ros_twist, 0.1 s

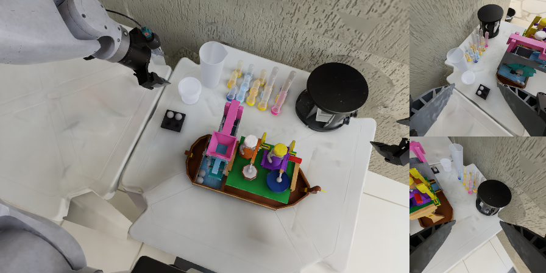R 498 -303 288, 45 42 -79, 81 -56 16, 82. L 479 263 297, 40 -38 -83, -82 -55 -14, 82. Camera 100 12 897, 37 13 -92, 34 -94 0

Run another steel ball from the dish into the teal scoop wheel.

right_twist: {linear: {x: 0.000, y: 0.000, z: 0.000}, angular: {x: 0.00, y: 0.00, z: 0.00}}
right_gripper: {position: 0.082}
left_twist: {linear: {x: 0.033, y: 0.049, z: -0.010}, angular: {x: -0.04, y: -0.08, z: 0.00}}
left_gripper: {position: 0.083}
